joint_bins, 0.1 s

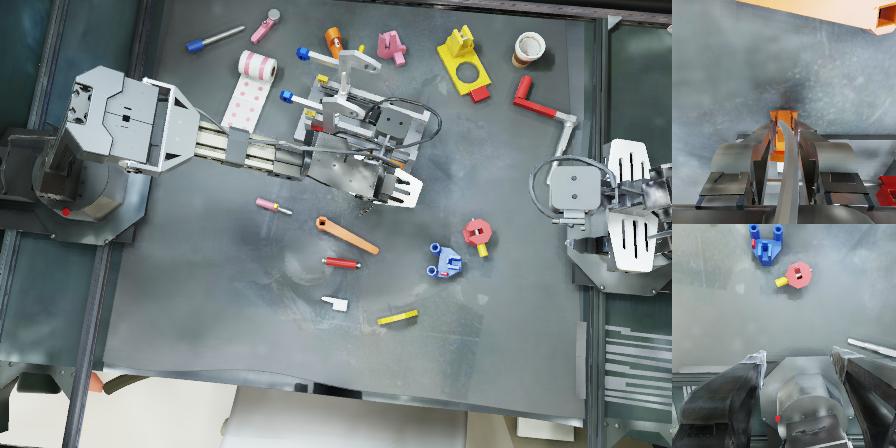R joints 13 -42 32 -2 84 13, -36 -281 244, -1 25 -97, 100 2 -1, 50. L joints 0 32 -7 17 60 -85, 46 -26 27, 26 -8 -96, 24 97 -2, 12. Camera -196 22 919, 19 1 -98, 9 -100 1

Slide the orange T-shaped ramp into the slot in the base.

128 128 128 128 128 128 217 129 128 127 128 128 129 27
